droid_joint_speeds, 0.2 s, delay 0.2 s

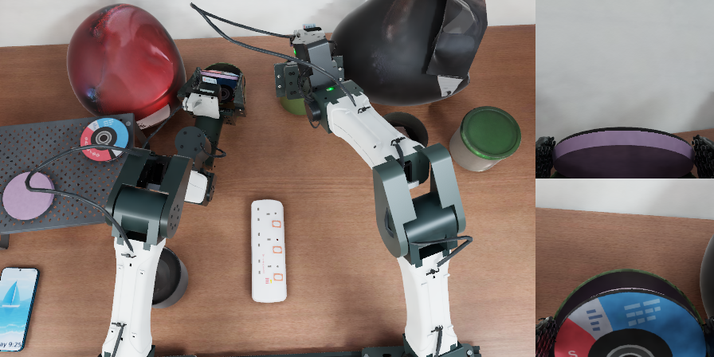R joints 19 131 99 -10 9 10, 591 -81 106, 75 8 -66, 9 -100 -1, 87. L joints -15 149 71 87 0 0, 578 99 112, 95 -24 18, -25 -97 2, 89. Camera 42 10 909, 36 0 -93, -4 -100 -1

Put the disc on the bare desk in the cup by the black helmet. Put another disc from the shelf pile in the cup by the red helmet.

[-0.03, -0.01, -0.02, 0.02, -0.04, 0.01, 0.21, -0.01, 0.00, 0.00, 0.00, -0.01, 0.00, 0.21]
